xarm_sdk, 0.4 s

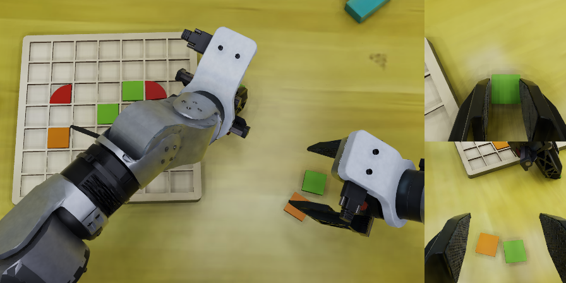R 264 -119 67, 29 79 -54, 94 -35 0, 59. L 395 -40 11, 59 -30 -75, -45 -89 0, 24. Camera 100 -19 705, 31 0 -95, 1 -100 0
right.set_servo_cartesian([264.5, -119.2, 67.4, -179.6, -57.2, 69.1])
right.set_gripper_position(608)
left.set_servo_cartesian([394.5, -40.5, 11.3, 180.0, -41.1, -26.8])
left.set_gripper_position(245)

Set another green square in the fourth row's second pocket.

right.set_servo_cartesian([264.5, -119.2, 67.6, -179.7, -57.2, 69.2])
right.set_gripper_position(611)
left.set_servo_cartesian([390.5, -39.5, 19.4, 180.1, -39.9, -27.0])
left.set_gripper_position(176)
